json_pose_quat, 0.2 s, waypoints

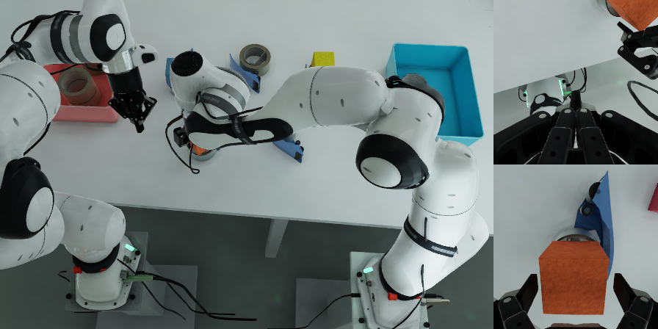R 310 159 88, 0 0 -100, 69 -72 0, 88. L 267 302 200, -48 -17 -86, -13 -96 26, 0. Camera -246 -4 1195, 40 2 -92, 8 -100 1
{"right": {"position": [0.310, 0.159, 0.088], "rotation": [0.002, -0.928, -0.373, 0.000], "gripper": 0.088}, "left": {"position": [0.267, 0.302, 0.200], "rotation": [0.110, 0.960, -0.095, -0.238], "gripper": 0.000}}

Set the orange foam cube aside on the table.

{"right": {"position": [0.314, 0.164, 0.083], "rotation": [-0.002, -0.929, -0.370, -0.002], "gripper": 0.048}, "left": {"rotation": [0.107, 0.960, -0.095, -0.239]}}
